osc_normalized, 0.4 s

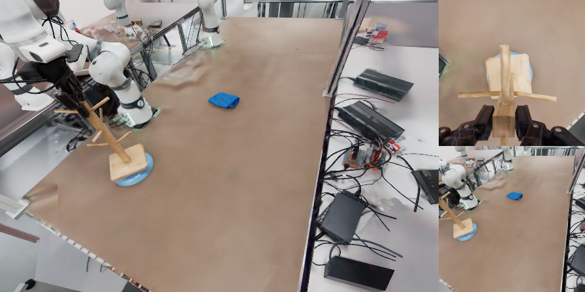R 317 210 363, 0 0 -100, 73 68 0, 25. Camera 588 880 734, -55 -35 -76, -41 91 -11

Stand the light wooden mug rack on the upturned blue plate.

[-0.001, -0.003, -0.046, 0.000, 0.000, 0.000, 1.00]
